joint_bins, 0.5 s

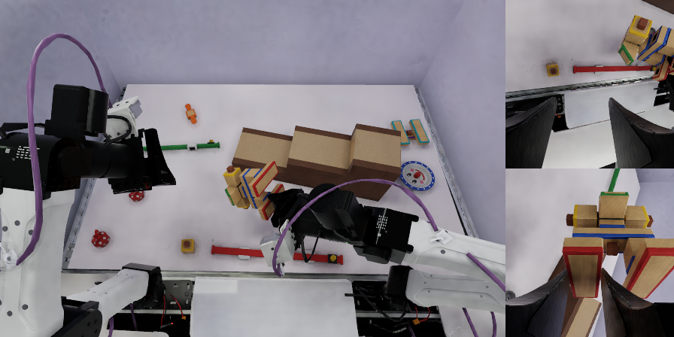R joints 67 60 46 -16 -1 -71, 163 0 209, 33 80 -50, 48 31 82, 31. L joints -8 64 96 -90 15 -17, 169 231 316, 47 -31 -83, 0 -94 35, 55. Camera -110 32 836, 51 2 -86, 1 -100 -2

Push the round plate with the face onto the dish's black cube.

130 115 107 169 128 130 0 130 130 128 130 152 108 170
